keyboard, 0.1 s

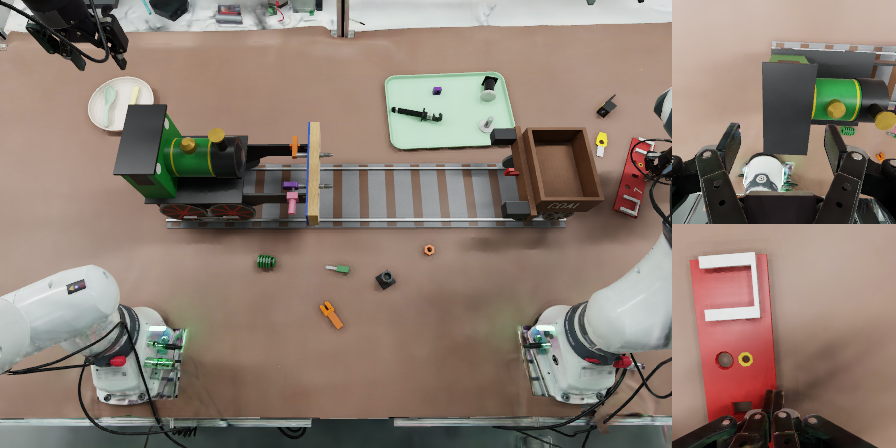R 882 1021 523, 0 100 3, 88 1 -47, 1. L -438 583 536, -1 100 -1, 100 1 4, 70. Camera 1039, -1 94 35, 100 1 0

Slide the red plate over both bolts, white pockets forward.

R> a1 r17 w2 x1 L> x1
